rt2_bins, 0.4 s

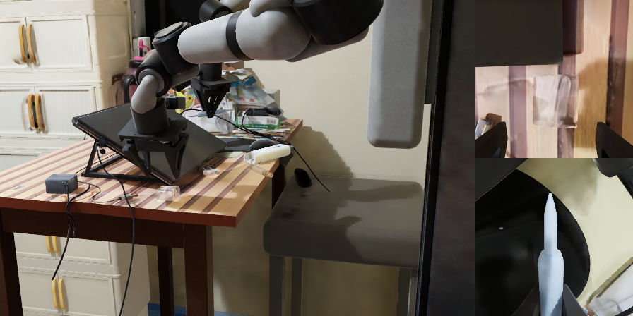R 427 -274 87, 9 -14 -99, 74 -65 16, 11. L 380 178 56, -1 -34 -94, -100 4 0, 52. Camera 31 1043 307, 23 -94 -24, -97 -24 -1

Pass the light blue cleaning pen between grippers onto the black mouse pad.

0 127 128 126 126 129 129 255 127 128 128 128 128 128 105
